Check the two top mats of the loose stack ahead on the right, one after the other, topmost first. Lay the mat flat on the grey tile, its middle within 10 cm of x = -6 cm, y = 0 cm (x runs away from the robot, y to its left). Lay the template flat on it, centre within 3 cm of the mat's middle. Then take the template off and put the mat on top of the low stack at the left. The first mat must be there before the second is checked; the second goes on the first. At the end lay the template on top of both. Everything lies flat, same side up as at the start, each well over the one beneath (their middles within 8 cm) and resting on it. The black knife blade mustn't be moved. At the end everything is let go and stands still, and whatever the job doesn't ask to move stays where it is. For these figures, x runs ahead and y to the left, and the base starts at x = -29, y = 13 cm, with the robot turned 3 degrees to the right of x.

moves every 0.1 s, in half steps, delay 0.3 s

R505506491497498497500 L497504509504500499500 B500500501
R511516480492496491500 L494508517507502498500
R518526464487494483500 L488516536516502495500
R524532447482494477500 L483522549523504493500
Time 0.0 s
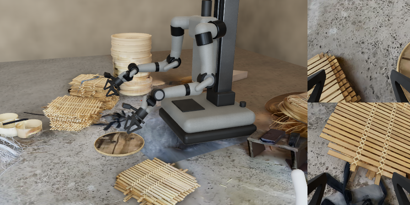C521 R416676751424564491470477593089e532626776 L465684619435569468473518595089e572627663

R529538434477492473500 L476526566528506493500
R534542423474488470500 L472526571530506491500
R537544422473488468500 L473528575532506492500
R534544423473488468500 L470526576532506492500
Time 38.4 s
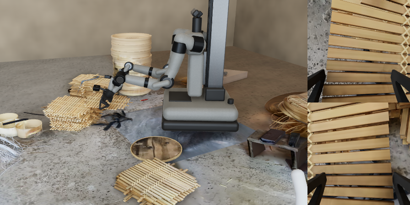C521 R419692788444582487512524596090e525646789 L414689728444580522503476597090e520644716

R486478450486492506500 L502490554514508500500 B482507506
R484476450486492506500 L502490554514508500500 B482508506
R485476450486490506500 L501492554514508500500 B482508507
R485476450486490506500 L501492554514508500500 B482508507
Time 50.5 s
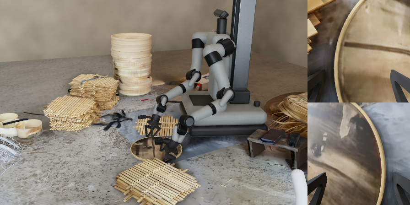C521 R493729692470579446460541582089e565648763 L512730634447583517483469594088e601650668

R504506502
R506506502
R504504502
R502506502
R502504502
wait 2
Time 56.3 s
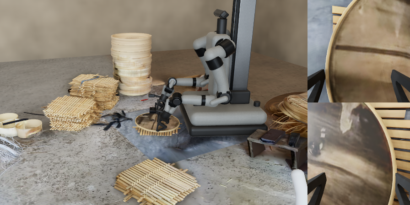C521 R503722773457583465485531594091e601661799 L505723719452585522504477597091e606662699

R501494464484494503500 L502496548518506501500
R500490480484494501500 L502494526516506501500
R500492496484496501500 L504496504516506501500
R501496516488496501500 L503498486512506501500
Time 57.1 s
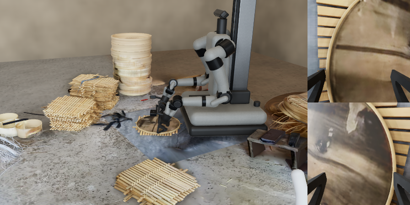C521 R505726778459580457483540590090e602659805 L506727722453583530506469595090e606662701

R499502508 L502502494
hold
hold
L504502502
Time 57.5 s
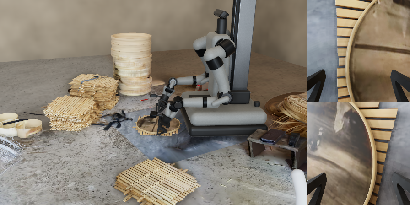C521 R505726784459580457483539590090e602658808 L506727716453583530507470595090e607662697

L504502502
hold
hold
hold
hold
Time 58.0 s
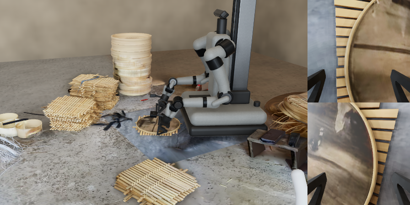C521 R505726784459580457483540590090e602658808 L506727716453583530507469595090e607661697

R504502502 L504502500
R508504503 L508504503
R508508503 L506508502
R506512500 L506512502
R504512498 L502512502
R504514498 L500514502
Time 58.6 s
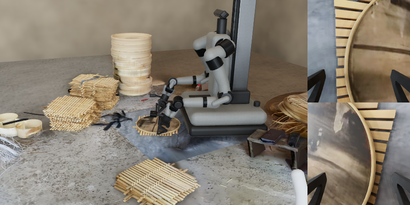C521 R504726785459580457483540590090e602658809 L507726716453583531507469595090e607661696

R502512498 L500512500
R502512498 L500512500
R504512498 L498512502
R504512496 L500514502
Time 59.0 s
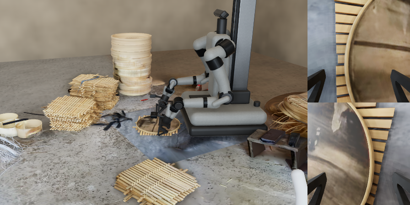C521 R505727785458580457483540590090e602658809 L507728716453583531507469595090e607661697

R502512496 L498512500
R502514496 L498512498
R502512496 L498512498
R500506496 L498506500
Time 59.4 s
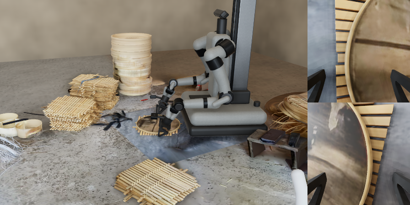C521 R505729786458580457483540590090e602658809 L508730716454583531507468595090e607661697

R502504496 L498504500
R502502498 L498502500
L498504500
R502502496 L498504500
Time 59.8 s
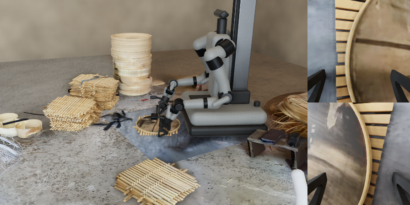C521 R505729786458580457483540590089e602658809 L508730716453583531507468595089e607661697

L498504500
R500502496 L498506500
R502504498 L498506498
R502502496 L498506498
R500500500 L500500500
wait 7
R500494500 L500494502
R500486500 L500486500
R501488492 L500490504
R503496490 L503500508
R504502480 L504506520
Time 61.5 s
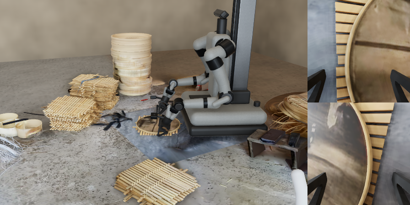C521 R505729785459580457483540590089e602658809 L507729716452582531507469595089e607662697

R502502472 L504506526
R505502464 L502506526
R504504472 L502510522500500496500
R505508480 L503514514
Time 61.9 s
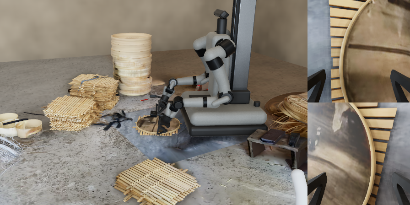C521 R505727782458580457482540590089e602659808 L506727720452582531508469595089e607662698

R505510486 L503514508
R505510484 L505510514
R504506476 L502508524
R505504464 L501504536
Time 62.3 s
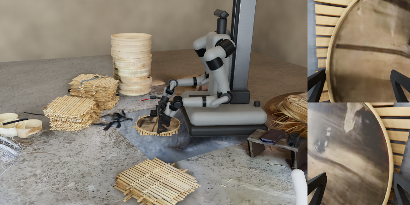C521 R505727779458580456482540590089e602659806 L507728723453582531507468595089e607662700

R505502454 L501502546
R508502448492498499500 L500500550508502501500
R510500443488498499500 L502498556510502501500
R512498445486496499500 L506498555512504501500
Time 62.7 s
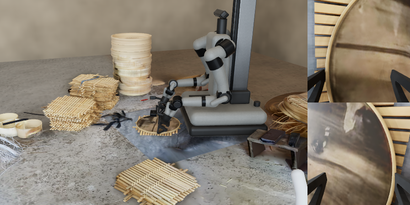C521 R504728778458582461484535592089e602660804 L506729723453584527506473596090e606662702

R512498447484496497500 L506496555514506499500
R514482447484496497500 L506480555516506499500
R512466447484496499500 L506464555516506499500e508502523
R508452446482496501500 L504450554516506501500e510502527
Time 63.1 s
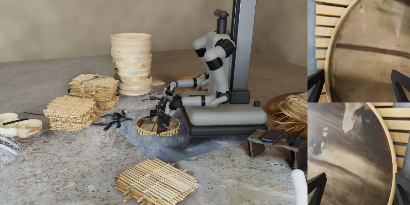C521 R504728778457583464485533593090e602660803 L506729724452585523504476597091e606662704

R504448448482496501500 L500450556518506501500
R504464448482496501500 L502468556518508501500
R506482446482496501500 L502484554516508501500
R508490446482496499500 L506494555516508499500
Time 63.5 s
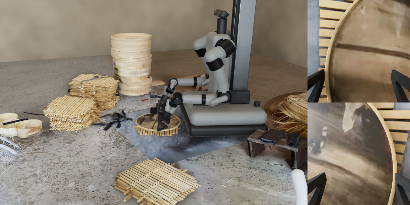C521 R505723778458583465485532593090e603660802 L506724723452585522503476597091e607662706

R508490446482494499500 L506494555516508499500
R506490446482494501500 L506494557516508499500
R506488446482494501500 L506494555516508499500
R506490448482494501500 L504492554516508499500
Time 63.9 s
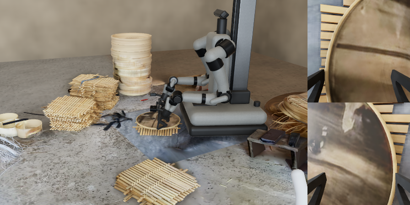C521 R505721778458583465485532594090e603660802 L506722723452585523503476597091e607662706

R506490448482494501500 L504492554516508499500
R508490446482494501500 L504492554516508501500
R506490446482494501500 L504492554516508501500
R505488432482492501500 L503492540516506501500
R504488418482492501500 L504492526516504499500
R499486384482490499500 L505490492516502501500
R494482365482488499500 L504490474518502501500
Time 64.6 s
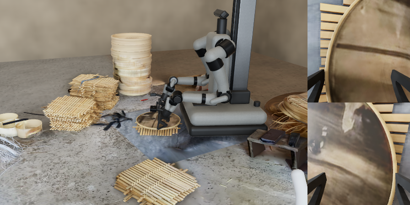C521 R505721777458584465485532594090e603660801 L506722723452585523503476597091e607662706

R488476339482486501500 L506492448518500499500
R483474330484486503500 L506492440520500499500
R487474321482484501500 L503490432518498501500
R487474323482484501500 L501490434518500503500
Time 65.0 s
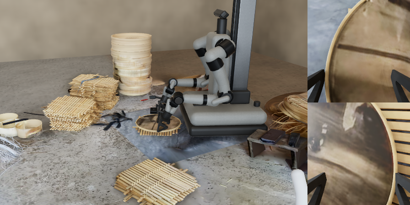C521 R504722761461584463481532593090e599661795 L506721707451585519498477597091e608662701

R491476323482486501500 L503494436518500503500
R496474369482490501500e476496448 L501498482518504501500e500496478
R500474424482494501500e489498481 L495500534518506501500e498502498
R506482404486490501500 L495500514520504504500
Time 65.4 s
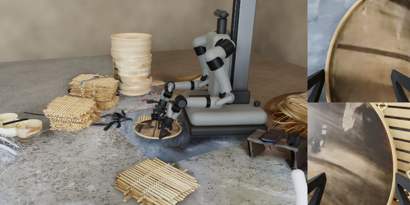C521 R502721738463584460475533591090e593661786 L508721685450585516492476597091e609661694

R508484402484490499500e480496476 L497500512520504504500e499498488
R513478415482492499500e485498487 L494496522516506503500e499500492
R507480400484492499500 L491496509518506505500
R514484403484490499500e478494476 L491498511520504506500e497498488
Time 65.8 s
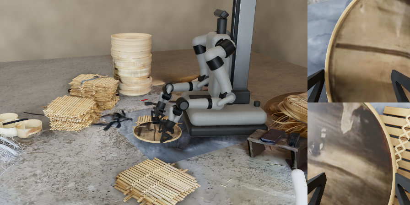C521 R500721727464584459472532590090e588660781 L510721674451586515488476596091e610660689

R514476417482492499500e485496487 L488496521516504505500e498500494
R512482401484492497500 L487498507517504507500
R514484401484490497500e474490474 L489500509517504507500e497498488
R521480363482486497500 L496498472516502505500
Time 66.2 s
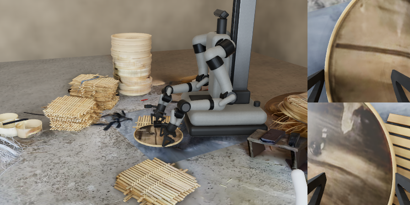C521 R500721718465583457469533589090e583659778 L512722665451586513485477596091e610659686

R513482349484486499500 L495500458517500507500
R517482329482484499500 L501510438515498507500
R513482345482486499500 L494514451516500507500
R510496394484492499500e481474436 L486526503517504507500
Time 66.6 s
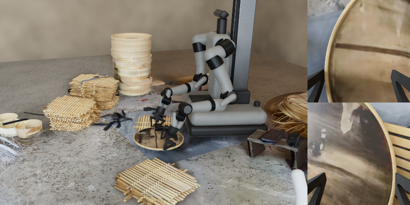C521 R500723707466584456466533588090e578657774 L514723654451586512482476595091e609658682

R510502429482494497500e493484455 L477530534517506509500
R512502451484498495500 L474522554517508509500
R520496453484496495500 L478514554518508505500
R511486465484496497500 L479502540515508507500
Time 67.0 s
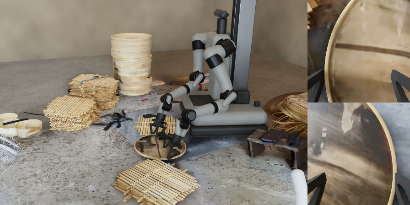C521 R500726689469583454461533586090e571651762 L517727638450586509477477595091e608655676

R504486478484496497500 L480498530515508509500
R502492496486496497500 L487496515515508507500
R497496512488498497500e513512511 L494494496512506505500
R492498521492500497500e515512509 L497492482508504505500
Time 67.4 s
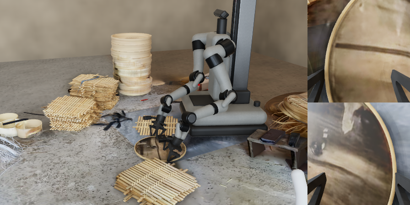C521 R501728689469583453461534585090e571651761 L518730637450586511478475594091e607655675

R492500527 L502494472
R498506522 L504496478
R505510510 L501498488
R506506500
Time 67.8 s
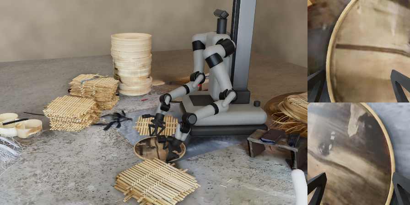C521 R499726691471579447460540582090e572652763 L517730637448584518483469593090e606653673

R504504498
R504504498
R504504498
R504504500
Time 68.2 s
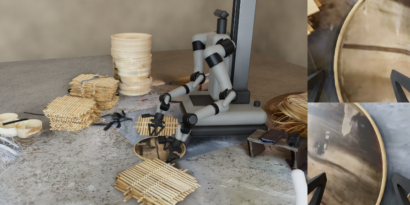C521 R499727693471580447460540582090e573653764 L517729635448584518483469594090e606653671

R504504500
hold
hold
hold
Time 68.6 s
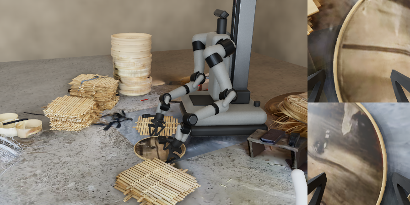C521 R499727693471580447460540582090e573653764 L517729635448583518483468593090e606653671

R500486500 L500486500
R500470500 L500470500
R498478502e506504504 L500476500e510502499
R500494500e495502508 L502494502e504502500
R503490534504502500500 L519492514498502494500
